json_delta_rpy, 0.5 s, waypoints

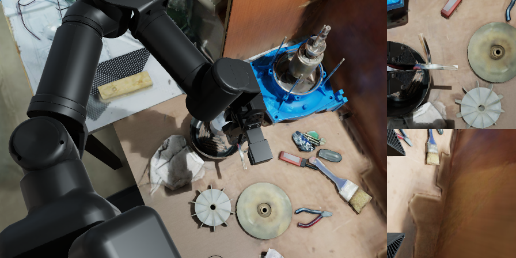R 485 -321 183, 78 24 -58, 29 -96 -1, 108. L 368 174 121, -4 -14 -99, -99 15 2, 11. Camera 171 21 1064, 10 23 -97, 91 -41 0

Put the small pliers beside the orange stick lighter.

{"left": {"position": {"x": 79.7, "y": -103.9, "z": -65.0}, "rotation": {"roll": -0.1, "pitch": -0.3, "yaw": 11.5}, "grip": 0.00}}
